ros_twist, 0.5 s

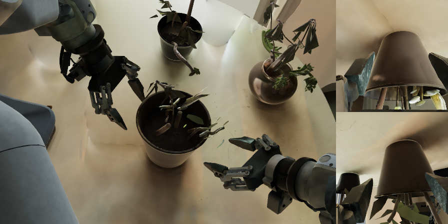R 399 -15 102, 60 51 -61, -67 74 -4, 71. L 499 142 83, -29 -49 -82, 84 -54 3, 71. Camera -7 206 845, 55 -14 -82, -8 -99 12

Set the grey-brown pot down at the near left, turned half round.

right_twist: {linear: {x: -0.009, y: 0.033, z: -0.016}, angular: {x: 0.07, y: -0.03, z: -0.26}}
right_gripper: {position: 0.070}
left_twist: {linear: {x: 0.012, y: -0.006, z: 0.012}, angular: {x: 0.05, y: 0.02, z: -0.16}}
left_gripper: {position: 0.071}
